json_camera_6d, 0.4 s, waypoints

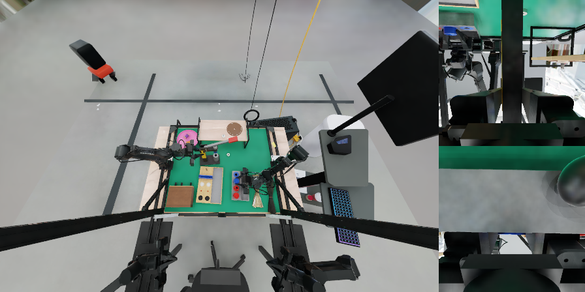R 133 270 941, -86 17 47, -5 91 -42, 38. L -122 48 892, 98 0 21, -9 -91 41, 25. Camera 1024, 0 -41 -91
{"right": {"position": [0.133, 0.270, 0.941], "rotation": [0.501, 0.383, 0.776, -0.050, 0.908, -0.416], "gripper": 0.038}, "left": {"position": [-0.122, 0.048, 0.892], "rotation": [-0.188, 0.418, 0.889, -0.088, -0.908, 0.409], "gripper": 0.025}}

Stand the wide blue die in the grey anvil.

{"right": {"position": [0.133, 0.257, 0.915], "rotation": [0.503, 0.383, 0.775, -0.050, 0.908, -0.416], "gripper": 0.026}, "left": {"position": [-0.123, 0.048, 0.892], "rotation": [-0.189, 0.418, 0.888, -0.088, -0.908, 0.409], "gripper": 0.012}}
